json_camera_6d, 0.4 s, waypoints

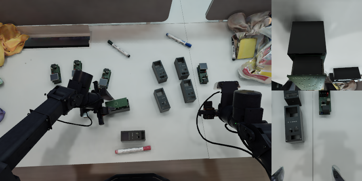R 288 51 645, -3 -22 97, 100 -3 2, 57. L -94 56 716, 56 18 81, -20 -92 35, 34. Camera 756, 1 -38 -93
{"right": {"position": [0.288, 0.051, 0.645], "rotation": [-0.025, -0.974, -0.224, 0.999, -0.030, 0.019], "gripper": 0.057}, "left": {"position": [-0.094, 0.056, 0.716], "rotation": [-0.802, 0.354, 0.481, -0.197, -0.917, 0.345], "gripper": 0.034}}

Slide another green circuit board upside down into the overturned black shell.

{"right": {"position": [0.288, 0.052, 0.645], "rotation": [-0.025, -0.974, -0.224, 0.999, -0.030, 0.019], "gripper": 0.057}, "left": {"position": [-0.096, 0.061, 0.725], "rotation": [-0.819, 0.352, 0.453, -0.195, -0.913, 0.358], "gripper": 0.000}}
